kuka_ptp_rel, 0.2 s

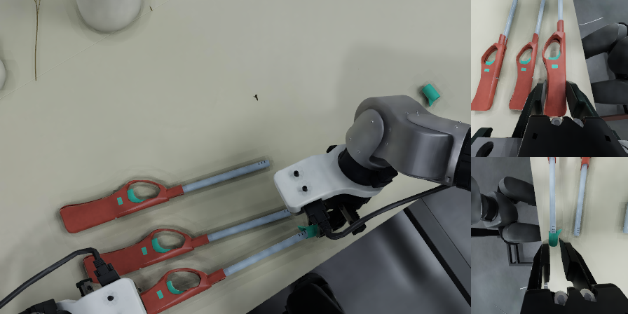R joints -53 -81 55 -15 43 34 62, 186 -147 40, -22 53 -82, 93 -14 -33, 13. L joints -51 70 -51 -16 -30 21 -56, 220 77 35, -8 -63 -77, -99 13 0, 29. Camera 157 -11 827, 19 -12 -97, -54 -84 0

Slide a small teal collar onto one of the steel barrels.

R: PTP_REL {A1 -8.76, A2 5.09, A3 3.72, A4 -3.44, A5 -3.93, A6 13.73, A7 1.45}
R: GRIP(0.0)
L: PTP_REL {A1 -0.13, A2 0.08, A3 -0.08, A4 -0.29, A5 0.03, A6 0.50, A7 0.12}
L: GRIP(17.5)
